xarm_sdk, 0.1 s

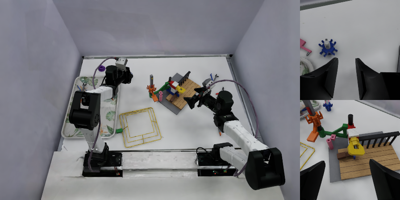R 308 -173 191, 75 64 -16, 65 -76 0, 82. L 492 181 128, 85 -40 -34, -37 -92 15, 33. Camera -173 54 959, 50 0 -87, -1 -100 0
right.set_servo_cartesian([307.7, -172.6, 190.9, 179.0, -81.0, 41.4])
right.set_gripper_position(840)
left.set_servo_cartesian([491.7, 180.7, 127.6, 156.5, -68.2, -0.2])
left.set_gripper_position(334)

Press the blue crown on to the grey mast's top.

right.set_servo_cartesian([307.7, -172.6, 190.8, 179.4, -81.0, 41.0])
right.set_gripper_position(850)
left.set_servo_cartesian([515.9, 190.7, 116.1, 169.6, -65.2, -6.6])
left.set_gripper_position(348)
